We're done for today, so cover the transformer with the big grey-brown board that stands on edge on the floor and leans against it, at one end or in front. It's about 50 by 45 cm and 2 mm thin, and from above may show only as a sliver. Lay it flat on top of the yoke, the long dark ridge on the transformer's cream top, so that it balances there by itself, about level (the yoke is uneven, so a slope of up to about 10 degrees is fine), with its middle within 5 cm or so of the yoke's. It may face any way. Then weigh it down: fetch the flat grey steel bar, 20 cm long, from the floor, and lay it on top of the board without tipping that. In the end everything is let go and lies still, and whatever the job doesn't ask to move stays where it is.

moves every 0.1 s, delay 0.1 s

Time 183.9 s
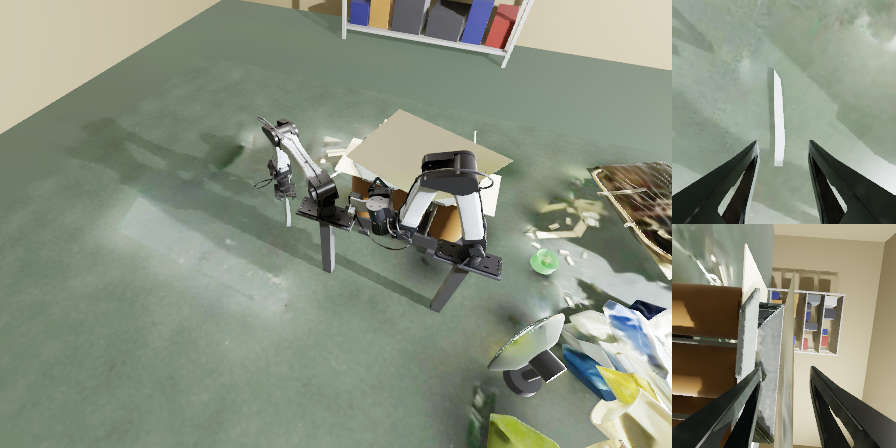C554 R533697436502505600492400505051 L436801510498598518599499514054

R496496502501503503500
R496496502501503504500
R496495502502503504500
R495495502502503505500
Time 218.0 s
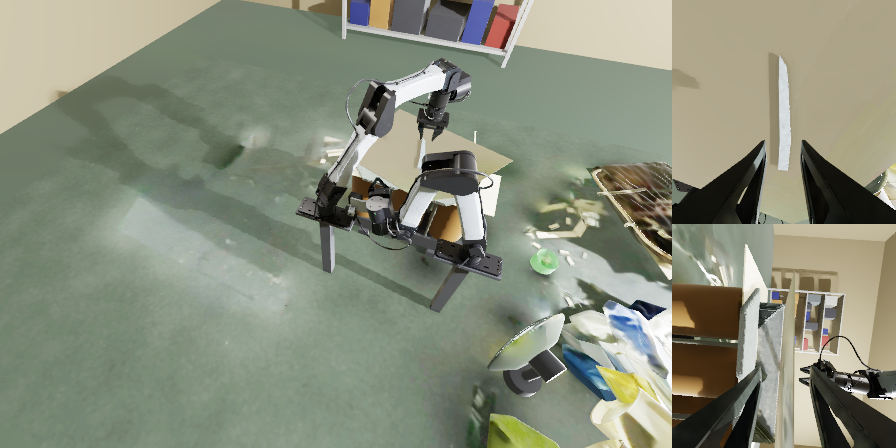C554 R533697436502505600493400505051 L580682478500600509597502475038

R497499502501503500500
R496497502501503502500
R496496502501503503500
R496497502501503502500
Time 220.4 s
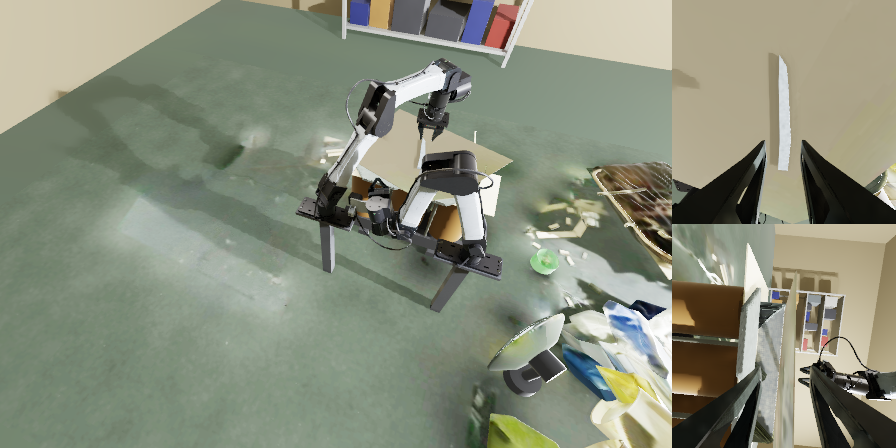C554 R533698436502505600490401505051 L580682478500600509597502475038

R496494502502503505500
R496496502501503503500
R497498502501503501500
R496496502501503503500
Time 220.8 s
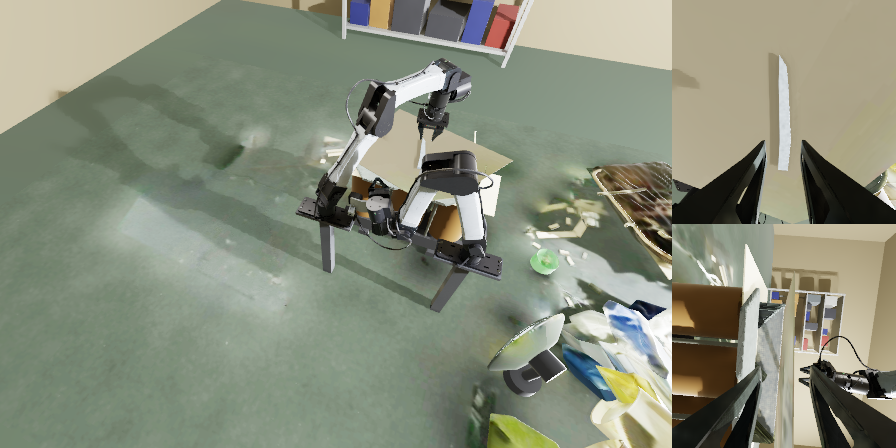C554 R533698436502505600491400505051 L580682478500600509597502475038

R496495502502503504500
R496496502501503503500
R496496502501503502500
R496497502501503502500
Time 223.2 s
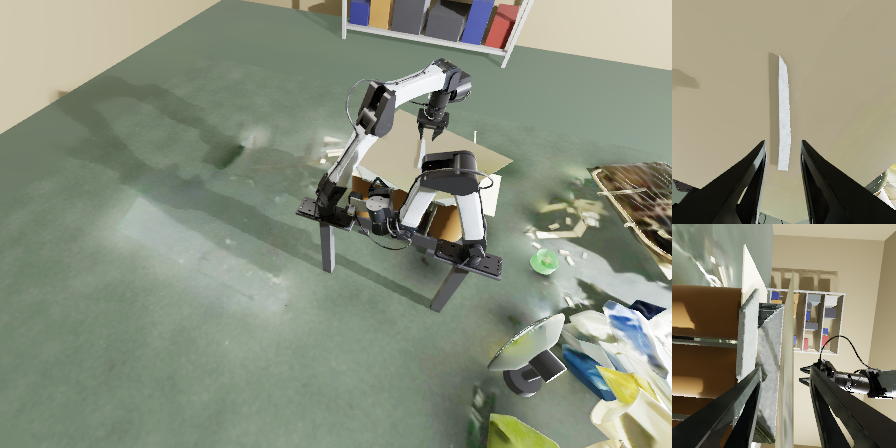C554 R533697436502505600493400505051 L580682478500600509597502475038

R496496502501503503500
R496495502502503504500
R496495502502503504500
R496496502501503503500
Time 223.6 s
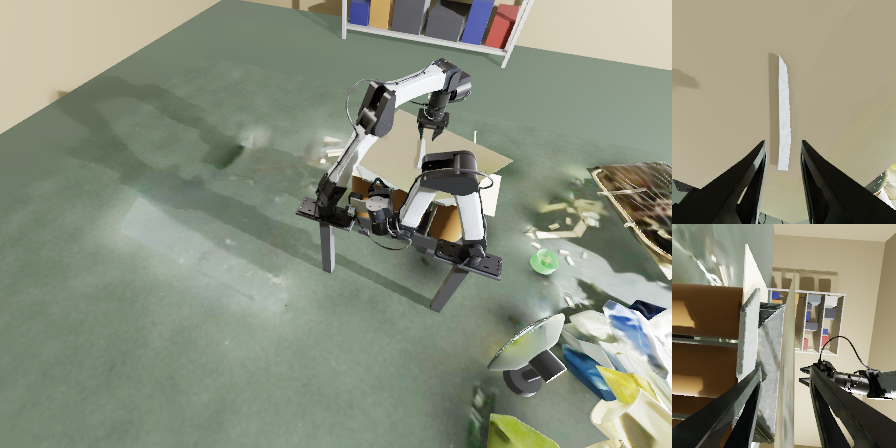C554 R533697436502504600494400504051 L580682478500600509597502475038

R497498502501503501500
R496497502501503502500
R496496502501503503500
R496496502501503503500
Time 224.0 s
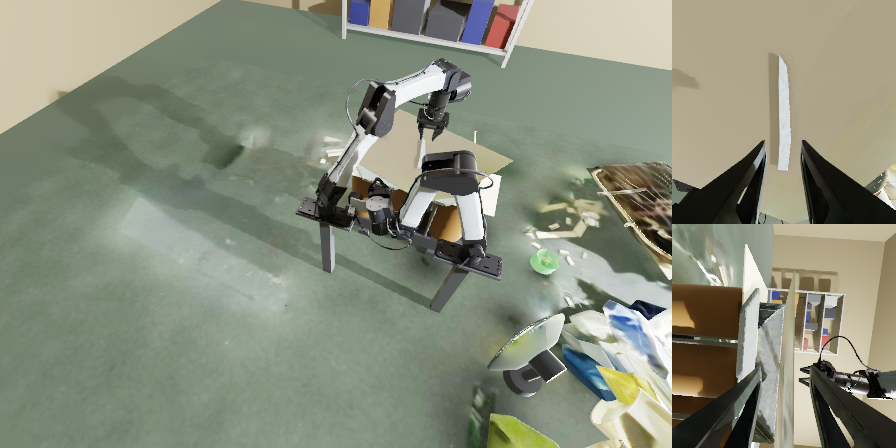C554 R533698436502505600491400505051 L580682478500600509597502475038

R496495502502503504500
R496494502502503505500
R496496502501503503500
R497498502501503501500
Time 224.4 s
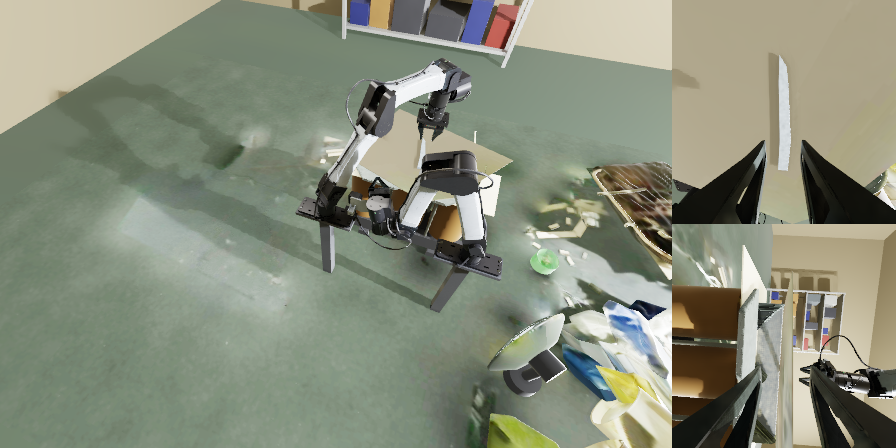C554 R533698436502505600492400505051 L580682478500600509597502475038

R496496502501503503500
R496495502502503503500
R496496502501503503500
R496496502501503502500
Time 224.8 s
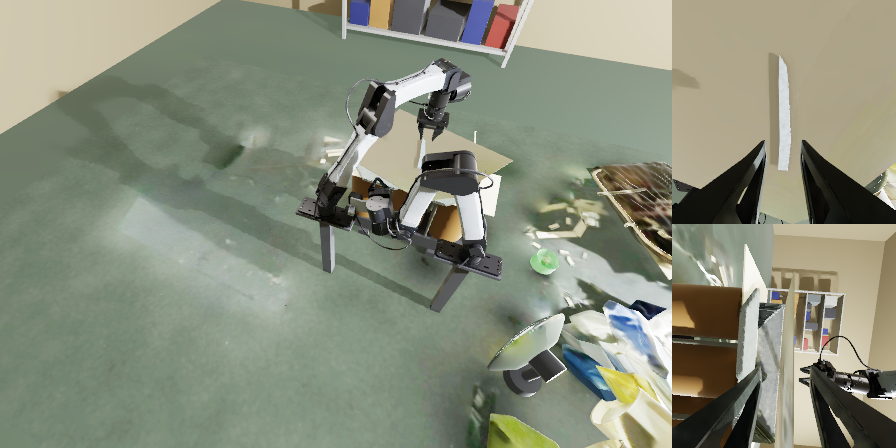C554 R533697436502505600492400505051 L580682478500600509597502475038

R496497502501503502500
R496494502502503505500
R496494502502503505500
R496496502501503503500
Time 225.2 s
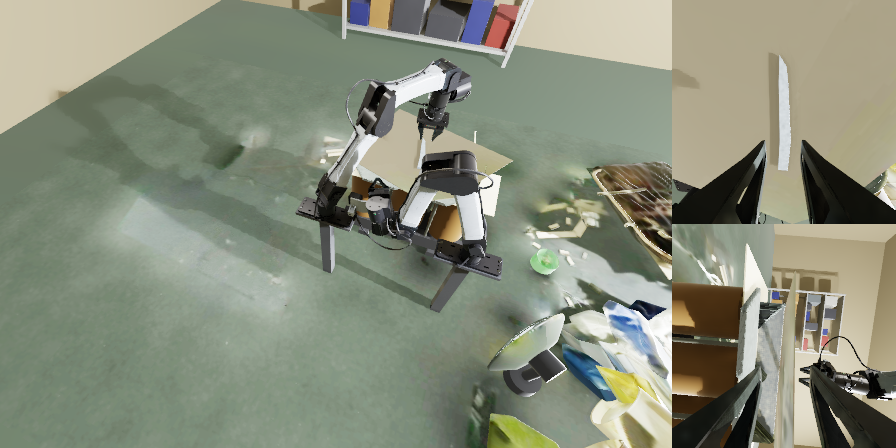C554 R533698436502505600492400505051 L580682478500600509597502475038

R496497502501503502500
R496496502501503503500
R496495502502503504500
R496495502502503504500
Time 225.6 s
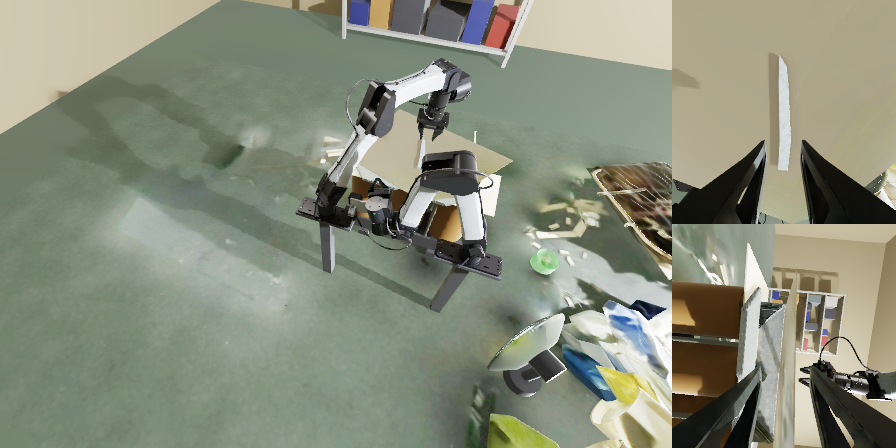C554 R533698436502505600491401505051 L580682478500600509597502475038

R496496502501503503500
R497498502501503501500
R496497502501503502500
R496496502501503503500
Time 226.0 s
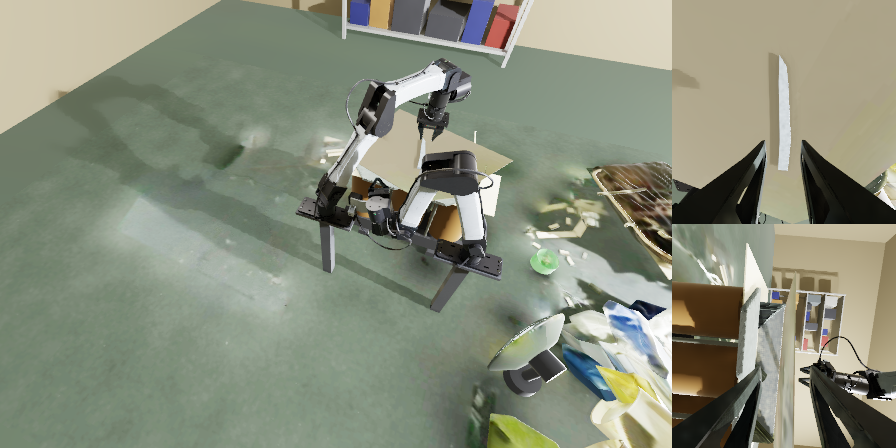C554 R533698436502505600492400505051 L580682478500600509597502475038

R496496502501503503500
R496495502502503504500
R496494502502503505500
R496496502501503503500
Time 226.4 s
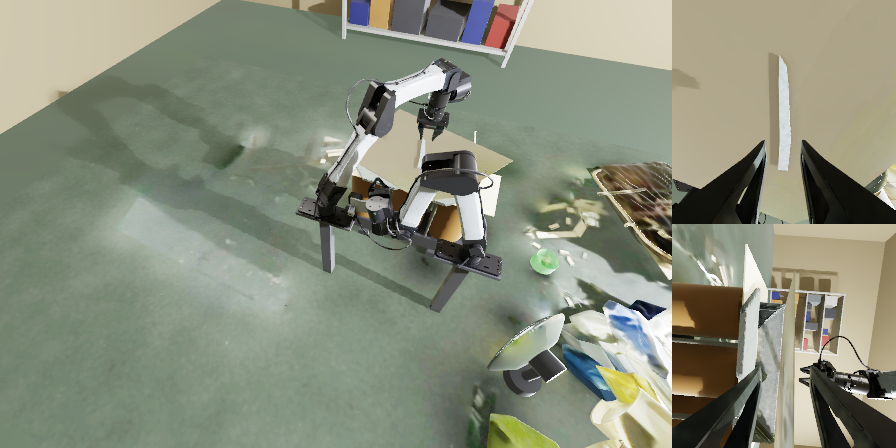C554 R533697436502504600494400505051 L580682478500600509597502475038

R497498502501503501500
R496496502501503503500
R496495502502503503500
R496496502501503503500
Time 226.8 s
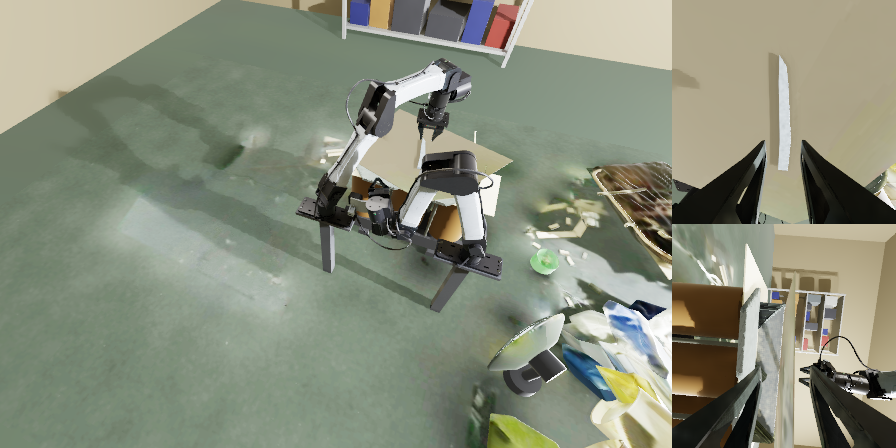C554 R533698436502505600492400505051 L580682478500600509597502475038

R496497502501503502500
R497497502501503502500
R496495502502503504500
R496495502502503504500
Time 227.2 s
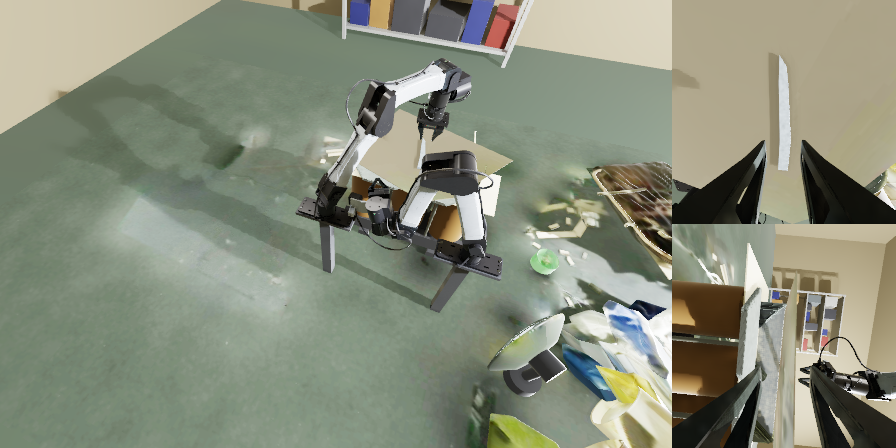C554 R533698436502505600491401505051 L580682478500600509597502475038

R496496502501503503500
R497498502501503501500
R497497502501503502500
R496496502501503503500
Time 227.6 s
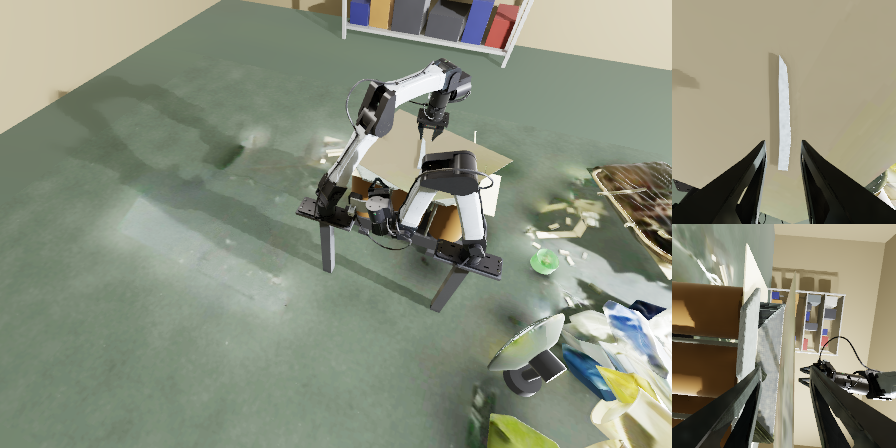C554 R533698436502505600492400505051 L580682478500600509597502475038

R496496502501503503500
R496495502502503504500
R496494502502503505500
R496496502501503503500
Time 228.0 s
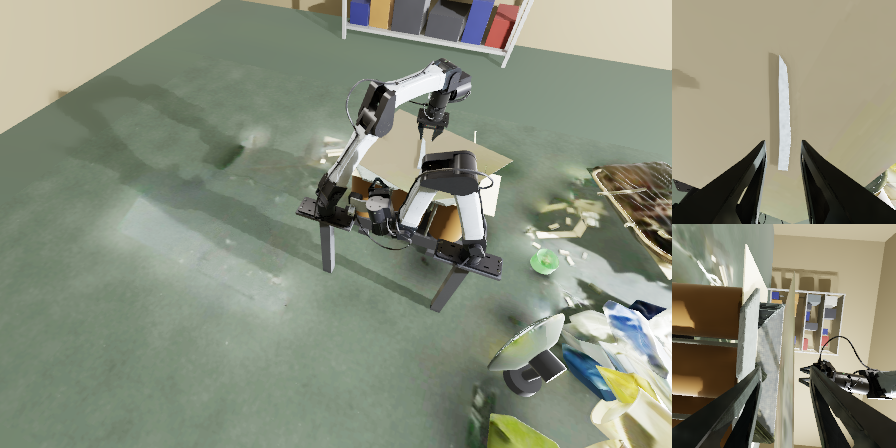C554 R533697436502505600493400505051 L580682478500600509597502475038

R497498502501503501500
R496497502501503502500
R496496502501503503500
R496496502501503503500
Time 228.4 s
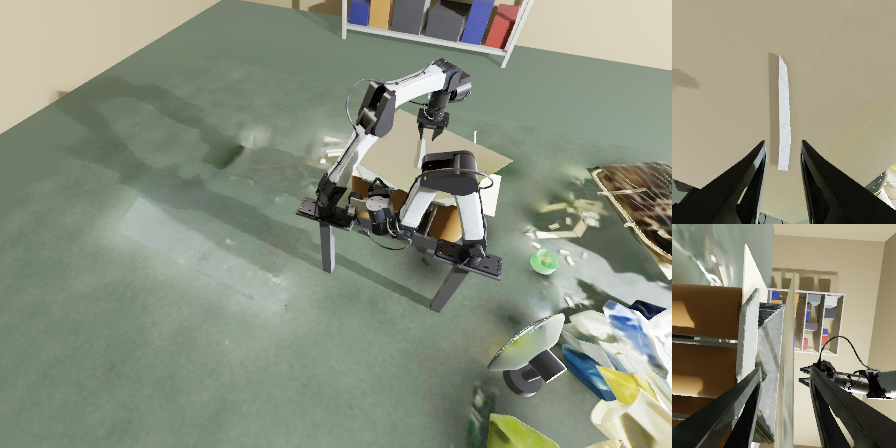C554 R533698436502505600491400505051 L580682478500600509597502475038

R496495502502503504500
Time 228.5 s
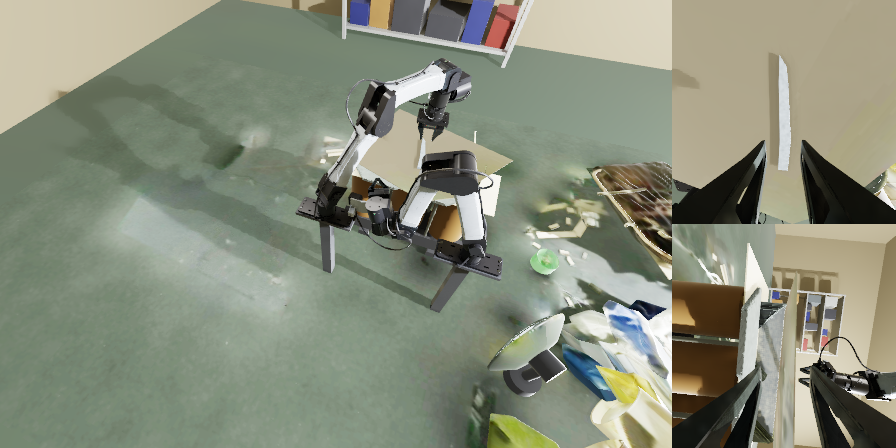C554 R533698436502505600490401505051 L580682478500600509597502475038

done
